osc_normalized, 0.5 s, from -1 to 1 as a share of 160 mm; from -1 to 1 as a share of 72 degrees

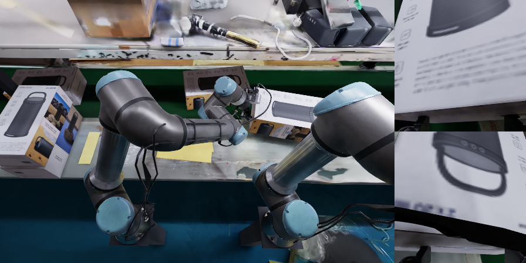R 445 -586 131, 46 40 -79, 89 -19 42, 88. L 524 -232 127, 25 -56 -79, -89 19 -42, 88. Camera -113 29 953, 52 1 -86, 2 -100 0

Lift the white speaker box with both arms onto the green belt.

[0.161, -0.092, -0.011, 0.002, 0.001, 0.022, -1.00, 0.106, -0.085, -0.015, -0.001, 0.001, 0.017, -1.00]
